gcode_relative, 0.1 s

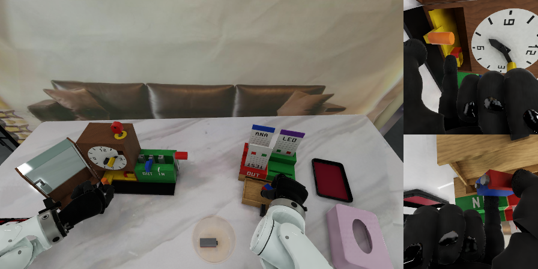R 486 -225 57, 57 40 -72, -56 83 1, 23, tips -4 -141 184, 4 -170 177, -8 -135 90, 7 -131 85, 13 -128 73. L 487 315 61, 70 27 -66, 55 -79 26, 31, tips -28 138 182, -24 175 174, -19 137 89, -7 134 77, 6 123 69. Camera 169 -13 617, 71 0 -70, -1 -100 -1

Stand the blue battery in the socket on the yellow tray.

T1 G91 G1 X-0.4 Y0.7 Z-0.7 A0.0 B0.0 C0.0 S15.1
T2 G91 G1 X0.0 Y0.0 Z0.0 A0.0 B0.0 C0.0 S33.6
